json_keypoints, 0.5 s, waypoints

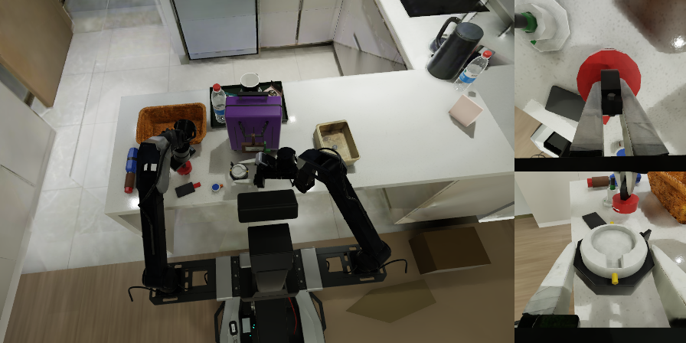R 348 68 120, 18 97 -16, 98 -19 -1, 68. L 433 294 83, 22 23 -95, 70 -71 -1, 14. Camera -141 27 1065, 46 -3 -89, -10 -100 -2
{"right": {"points": [326.2, -48.2, 138.7, 304.9, 76.4, 120.2, 391.2, 60.1, 119.2]}, "left": {"points": [407.4, 266.6, 196.7, 445.3, 281.7, 82.6, 421.4, 305.9, 82.9]}}

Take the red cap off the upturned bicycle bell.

{"right": {"points": [326.1, -48.2, 138.9, 325.0, 72.7, 120.1, 370.9, 64.0, 119.6]}, "left": {"points": [414.3, 273.5, 162.1, 446.5, 294.7, 48.0, 432.0, 308.5, 48.2]}}
